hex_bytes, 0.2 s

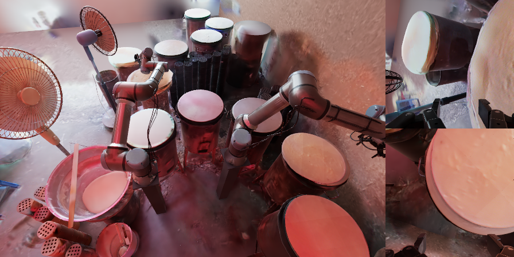R 985 861 545, 0 100 0, -38 0 93, 87. L -507 883 1488, -53 67 52, 47 74 -47, 57. Camera 1823, 0 77 64, 100 0 0

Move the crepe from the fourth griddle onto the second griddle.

8008008008008008000147E47CC770800800800014
